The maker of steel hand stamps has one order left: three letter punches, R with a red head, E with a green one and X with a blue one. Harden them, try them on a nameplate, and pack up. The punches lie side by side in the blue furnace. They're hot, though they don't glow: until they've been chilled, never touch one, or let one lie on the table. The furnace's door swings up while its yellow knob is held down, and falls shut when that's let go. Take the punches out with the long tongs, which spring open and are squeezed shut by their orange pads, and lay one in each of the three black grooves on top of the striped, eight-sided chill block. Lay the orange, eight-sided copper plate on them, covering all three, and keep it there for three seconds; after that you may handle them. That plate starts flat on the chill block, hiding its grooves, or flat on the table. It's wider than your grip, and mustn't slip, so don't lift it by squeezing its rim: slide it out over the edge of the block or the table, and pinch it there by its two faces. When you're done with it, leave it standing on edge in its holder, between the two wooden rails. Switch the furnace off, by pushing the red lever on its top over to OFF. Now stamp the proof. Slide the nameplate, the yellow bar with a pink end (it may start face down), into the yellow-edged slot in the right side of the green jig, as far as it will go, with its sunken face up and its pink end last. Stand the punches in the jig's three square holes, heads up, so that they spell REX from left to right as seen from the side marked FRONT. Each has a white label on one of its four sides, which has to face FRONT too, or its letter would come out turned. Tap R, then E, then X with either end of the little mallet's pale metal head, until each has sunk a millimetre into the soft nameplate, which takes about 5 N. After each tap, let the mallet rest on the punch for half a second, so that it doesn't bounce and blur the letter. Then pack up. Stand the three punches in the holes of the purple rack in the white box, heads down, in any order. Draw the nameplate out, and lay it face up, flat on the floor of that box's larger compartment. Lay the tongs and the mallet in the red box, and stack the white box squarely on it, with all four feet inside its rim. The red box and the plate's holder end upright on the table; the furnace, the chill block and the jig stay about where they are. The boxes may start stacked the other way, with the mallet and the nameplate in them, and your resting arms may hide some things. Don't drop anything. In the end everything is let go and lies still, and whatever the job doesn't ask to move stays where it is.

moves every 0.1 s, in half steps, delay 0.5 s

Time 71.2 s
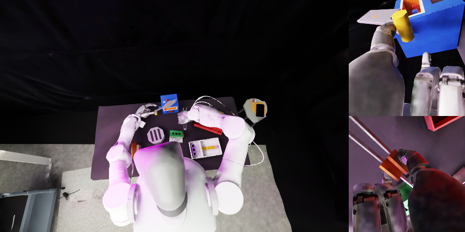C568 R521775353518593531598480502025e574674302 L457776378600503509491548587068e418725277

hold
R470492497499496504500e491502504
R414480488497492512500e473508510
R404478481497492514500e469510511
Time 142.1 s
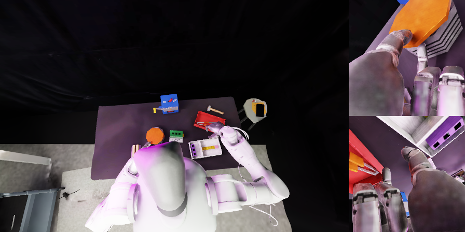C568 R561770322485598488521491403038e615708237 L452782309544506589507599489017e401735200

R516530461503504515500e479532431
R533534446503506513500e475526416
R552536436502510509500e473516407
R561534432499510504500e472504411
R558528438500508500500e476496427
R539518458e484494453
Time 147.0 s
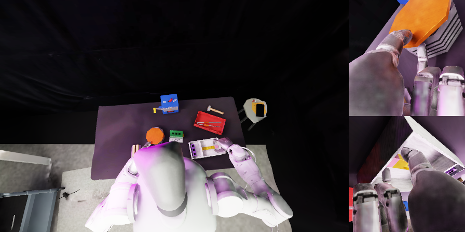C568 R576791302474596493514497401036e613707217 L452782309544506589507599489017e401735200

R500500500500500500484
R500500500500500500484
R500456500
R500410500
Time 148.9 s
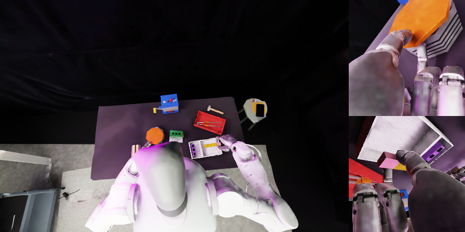C568 R576772303474597494509497400020e612704211 L452782309544506589507599489017e401735200

R437490551507508497490e461556544
R460490532506504499490e475532527
R483494512e491512512
R497498503
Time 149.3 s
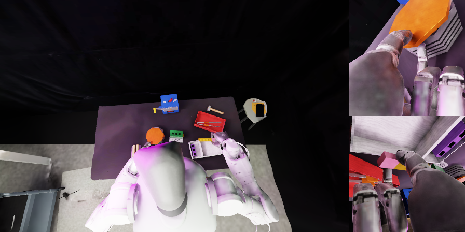C568 R565777314478597501494500400020e604721215 L452782309544506589507599489017e401735200

hold
hold
hold
R480518499495498503490e492510508
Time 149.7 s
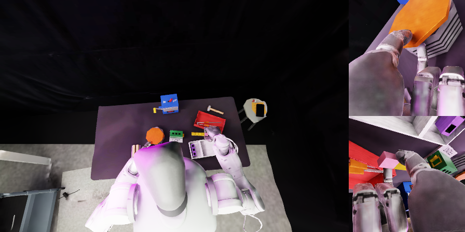C568 R554776322479597506489504401020e597731222 L452782309544506589507599489017e401735200

R438552493489496510490e475526521
R428554493489496512490e470528522
R462524497494498507490e485514513
R492504500
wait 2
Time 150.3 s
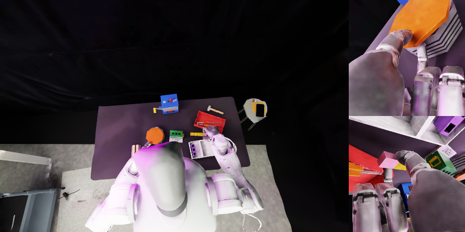C568 R550779322477597503490501400019e596733223 L452782309544506589507599489017e401735200

hold
R498502501
R496502501500502500490
R494502501
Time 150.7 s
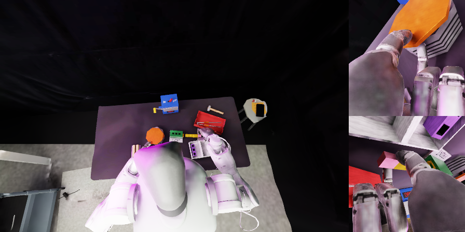C568 R543784321473596499492497400019e593736225 L452782309544506589507599489017e401735200

R494502501502502500490e523484514
R496502501e531478518
R498502501500502498490
R495502503
R494504501502502500490
R494504501
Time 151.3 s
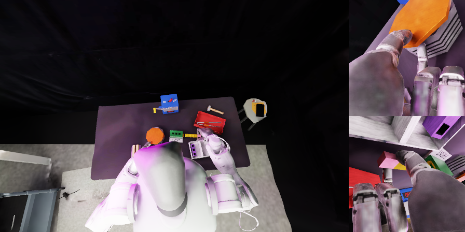C568 R542785321472596500491497400019e592736226 L452782309544506589507599489017e401735200

R496502501500502500490e510494509
R496500501e512492511
R496500501
R494500501
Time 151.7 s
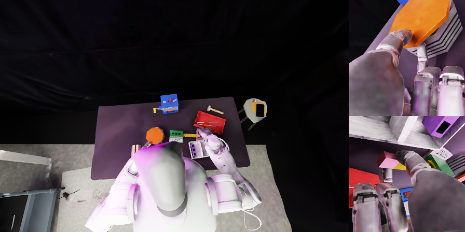C568 R541785322473596501489498401019e596734228 L452782309544506589507599489017e401735200

R493500503
R492500500
R492500500
R494502501
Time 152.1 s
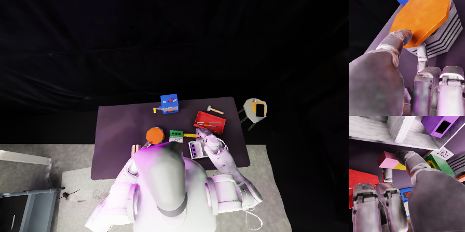C568 R540786322473596501488498401019e596733229 L452782309544506589507599489017e401735200

R494502501
R494500501
R494500501
R494500501
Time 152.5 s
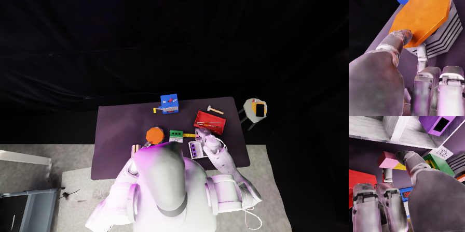C568 R539786322472596501488498401019e596734229 L452782309544506589507599489017e401735200

R494500501
R496500501
hold
hold
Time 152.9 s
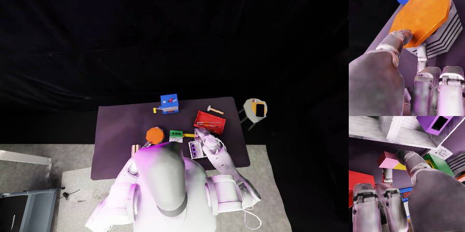C568 R537786322472596501488498401019e595735230 L452782309544506589507599489017e401735200

hold
hold
R487500501
R477500503
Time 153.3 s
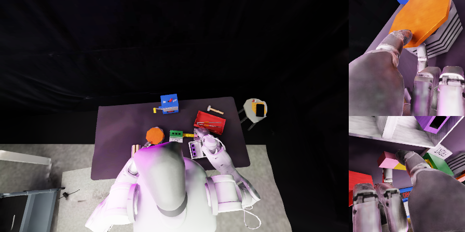C568 R536786322472596501488498401019e594735230 L452782309544506589507599489017e401735200

R471500501
R471500501
R473500502
R473500502
R475500502
R483500502
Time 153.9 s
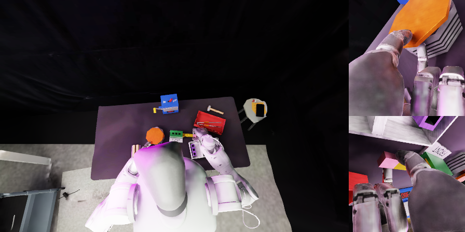C568 R533786322473596501488498401019e592737231 L452782309544506589507599489017e401735200

R485498503
R483500502
R483500502
R484500500
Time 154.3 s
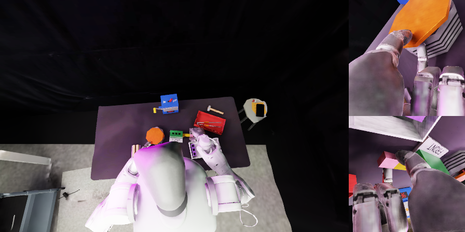C568 R527786323473596501488498401019e589739233 L452782309544506589507599489017e401735200

R485498501
R487500501
R489500502
R489500502
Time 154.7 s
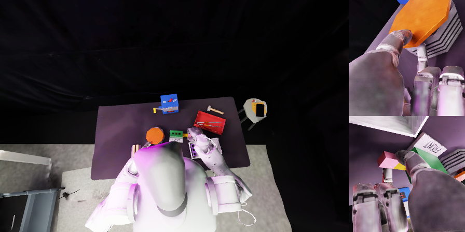C568 R524786323473596501488498401019e587741234 L452782309544506589507599489017e401735200

R490500500
R492500500
R494500501
R494500501
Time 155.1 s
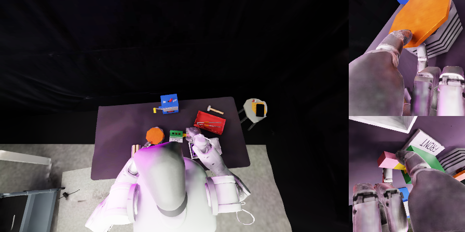C568 R521786323473596501488498401019e585742235 L452782309544506589507599489017e401735200

R492500500
R492500500
R494500501
R494500501
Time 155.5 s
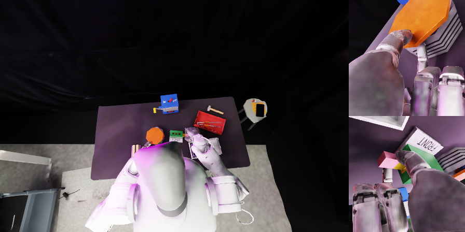C568 R519786323472596501488498401019e584742235 L452782309544506589507599489017e401735200

R494500501
R494500501
R492500500
R492500500
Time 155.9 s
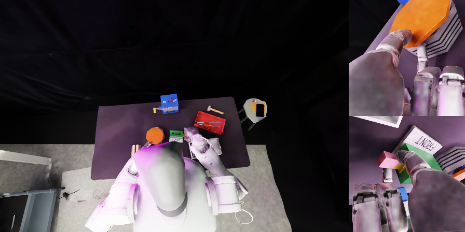C568 R518786323472596501488498401019e583743236 L452782309544506589507599489017e401735200

R496498501
hold
hold
R498500500500500500518
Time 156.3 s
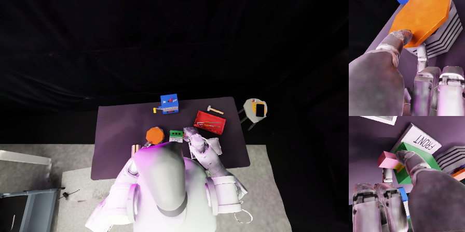C568 R516786323472596501488498401019e582743236 L452782309544506589507599489017e401735200

R498500500500500500518
R500500500500500500513
hold
hold
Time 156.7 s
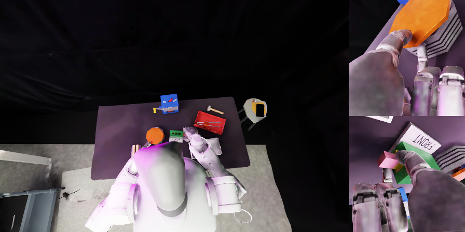C568 R516786323473596501488498401019e581744236 L452782309544506589507599489017e401735200

hold
hold
hold
hold
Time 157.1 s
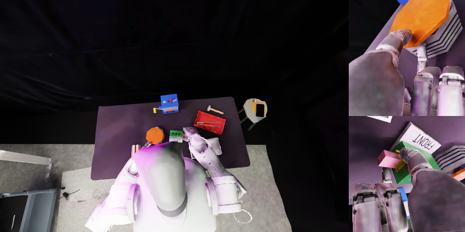C568 R516786323473596501488498401031e581744236 L452782309544506589507599489017e401735200

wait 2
L501500502500500498494
L503500505503500497494
L503498505503498497500
L503500507503498497500
L504500507503498495500
L503498505
L501498502500500498488
L501500502500500500488
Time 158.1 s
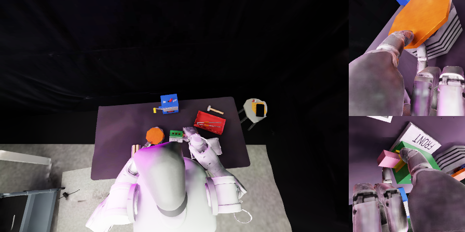C568 R516786323473596501488498401032e581744236 L452782310544505590509599490014e401736199

hold
hold
hold
hold
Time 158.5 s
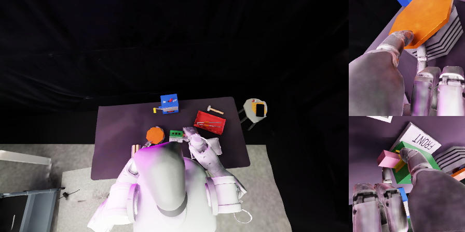C568 R516786323473596501488498401032e581744236 L453782311543503590511599492010e403737199

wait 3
R502464499
R504428499
R504452501
R502488500
hold
hold
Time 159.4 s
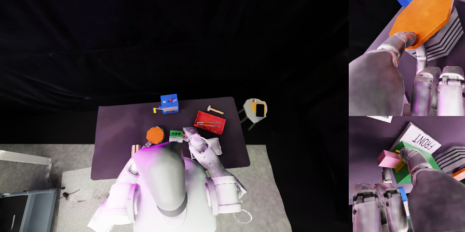C568 R516784323473596501488498401032e581744236 L453782311543503590511599492006e403737199

L500476500
L500454500
L500470500
L500494498
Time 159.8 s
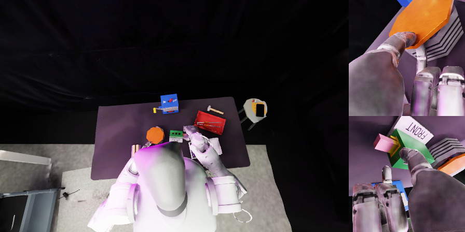C568 R516777323473596501488498401032e582743237 L453782311543503590511599492006e403737199

L500500498
hold
hold
hold
L500500500499500498497e500500498
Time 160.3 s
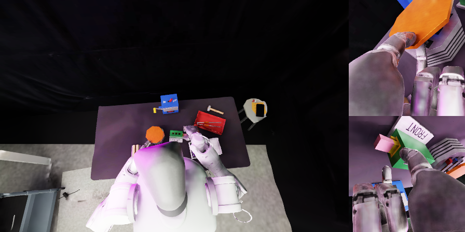C568 R516777323473596501488498401032e582743237 L453776311543503590511599492006e401736200

L498500500496498491497e503500497
L498498501494494482497e506500493
L498496501494490474497e508502492
L496492501493488468497e511502488
L491488502491488461497e511502486
L488482505492486455497e514502485
L484478506493482453497e516502485
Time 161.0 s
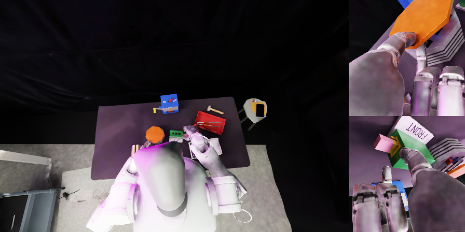C568 R516777323473596501488498401032e582743237 L453776311542502591516598490006e402736199

L480474508493480451497e516502483
L473468508495480452497e516502483
L467466509497480452497e516500483
L465464508499480452497e516500483
